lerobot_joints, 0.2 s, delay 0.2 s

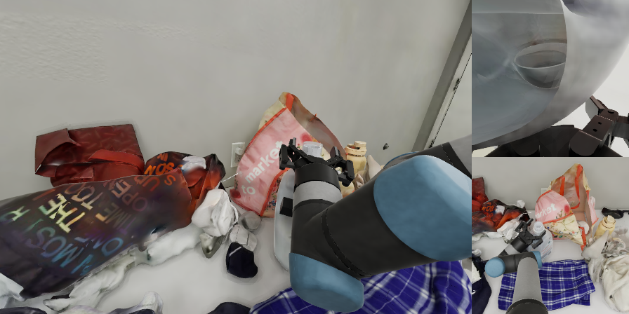R joints -171 -72 114 -75 -218 -19, 607 35 301, 63 -70 34, 70 70 13, 85. Camera 358 403 404, 80 -50 -32, -51 -86 5
{"j1.pos": -171.0, "j2.pos": -72.1, "j3.pos": 113.8, "j4.pos": -74.8, "j5.pos": -218.0, "j6.pos": -19.1, "grip.pos": 100}

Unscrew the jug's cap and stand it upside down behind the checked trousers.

{"j1.pos": -180.7, "j2.pos": -77.5, "j3.pos": 125.5, "j4.pos": -73.9, "j5.pos": -248.4, "j6.pos": -10.4, "grip.pos": 100}
